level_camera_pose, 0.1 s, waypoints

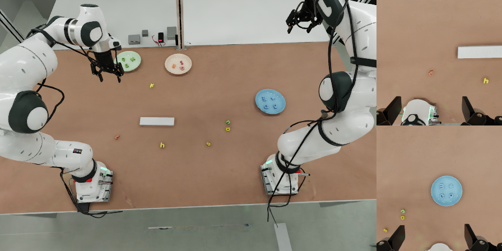R 512 674 825, -1 100 -4, 100 2 4, 89. L -399 854 682, -2 95 -30, 100 1 -5, 89. Camera 1197, 0 89 45, 100 0 0
R628669456499600496600502504089 L400713420498595470600501495089

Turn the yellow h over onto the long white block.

L408721413499595469600500496089
